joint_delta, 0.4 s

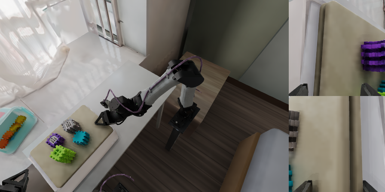R joints 55 98 51 18 5 71, 283 79 148, 56 67 -48, 0 -58 -81, 36. L joints 46 102 77 -74 58 29, 310 425 188, 55 -65 -53, 9 -58 81, 40. Camera -88 171 861, 36 -42 -83, -76 -65 0

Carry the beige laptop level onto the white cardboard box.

R499495500486499469464 L500500500505504500501
